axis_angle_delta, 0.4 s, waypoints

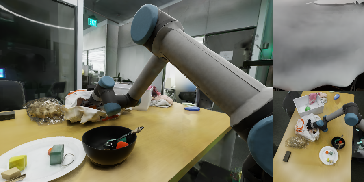R 855 9 27, 74 -13 -66, -18 -98 0, 70. Camera 103 481 271, 62 -77 -13, -77 -63 7

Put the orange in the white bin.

position: -9.0 1.6 4.1; rotation: 0.17 0.98 0.01 4.1; gripper: 3.1
